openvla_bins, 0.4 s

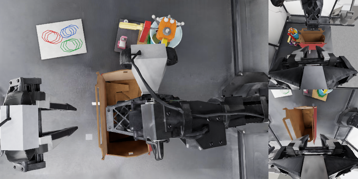R 29 50 545, -1 6 100, 100 -7 1, 46. L -120 57 494, 69 0 73, 7 100 -7, 29. Camera 867, 7 -6 -100

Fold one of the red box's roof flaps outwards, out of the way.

131 126 160 129 153 127 210 128 129 127 128 128 128 134
